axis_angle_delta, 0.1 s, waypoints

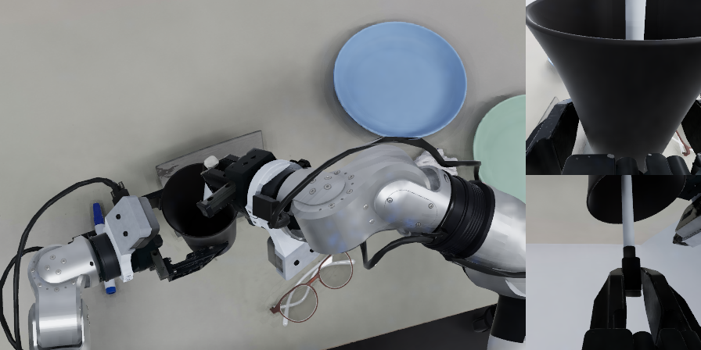R 331 61 299, 58 46 -67, -50 85 16, 13. L 330 81 165, 23 -95 -22, -97 -24 2, 69. Camera 70 70 939, 36 -8 -93, -21 -98 0

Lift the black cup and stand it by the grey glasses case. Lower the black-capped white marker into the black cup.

right position: -0.2 0.4 -3.1; rotation: 0.01 -0.99 0.11 1.4; gripper: 0.0
left position: 0.0 0.0 -0.1; rotation: 0.13 -0.02 0.99 0.6; gripper: 2.8
